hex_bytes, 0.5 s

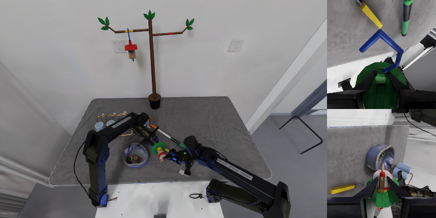R 23 696 285, -80 59 13, -59 -81 -1, 14. L -34 733 379, 67 65 -36, 73 -53 43, 16. Camera 880, 0 73 68, 100 -1 0

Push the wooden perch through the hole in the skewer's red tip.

8087F0807810808806A277EF8108007E97E87FAFFF
